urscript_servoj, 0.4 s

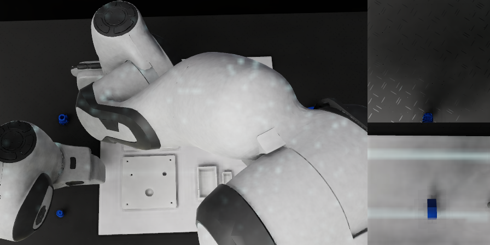R joints 23 34 6 -111 -6 145 79, 540 61 80, 0 1 -100, -1 -100 -1, 30. L joints 4 17 -5 -158 16 175 28, 368 217 31, 0 0 -100, 0 -100 0, 11. Camera 147 -23 1006, 32 -2 -95, -6 -100 0
servoj([0.4094, 0.5994, 0.1104, -1.9296, -0.0995, 2.5314, 1.3750]) # right
rq_move(157) # right
servoj([0.0743, 0.3034, -0.0865, -2.7626, 0.2872, 3.0556, 0.4888]) # left
rq_move(219) # left

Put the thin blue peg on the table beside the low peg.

servoj([0.4088, 0.5996, 0.1068, -1.9293, -0.1002, 2.5274, 1.3735]) # right
rq_move(158) # right
rq_move(241) # left
